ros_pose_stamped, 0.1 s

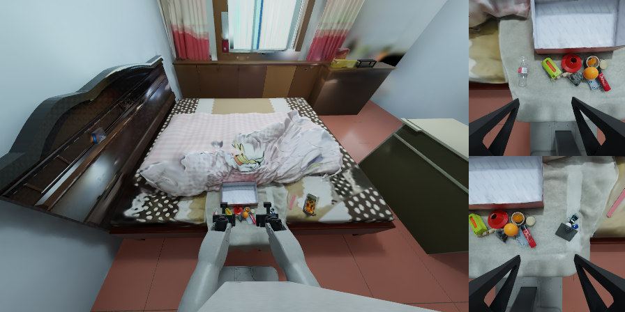R 413 -135 141, 42 1 -91, 0 -100 0, 89. L 412 125 141, 42 0 -91, 0 -100 0, 89. Base. Camera 160 58 1040, 66 0 -75, 0 -100 -1
right_pose: {position: {x: 0.4133, y: -0.1346, z: 0.1409}, orientation: {x: -0.976, y: -0.002, z: -0.216, w: 0.003}}
right_gripper: {position: 0.0893}
left_pose: {position: {x: 0.4124, y: 0.1249, z: 0.1410}, orientation: {x: -0.977, y: 0.001, z: -0.215, w: 0.002}}
left_gripper: {position: 0.0889}
base: {forward: 0.0000, left: 0.0000, turn_left: 0.000}

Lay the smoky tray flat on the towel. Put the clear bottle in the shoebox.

right_pose: {position: {x: 0.4140, y: -0.1386, z: 0.1386}, orientation: {x: -0.976, y: 0.002, z: -0.218, w: -0.003}}
right_gripper: {position: 0.0764}
left_pose: {position: {x: 0.4120, y: 0.1256, z: 0.1372}, orientation: {x: -0.977, y: 0.002, z: -0.211, w: 0.001}}
left_gripper: {position: 0.0500}
base: {forward: 0.0000, left: 0.0001, turn_left: 0.000}
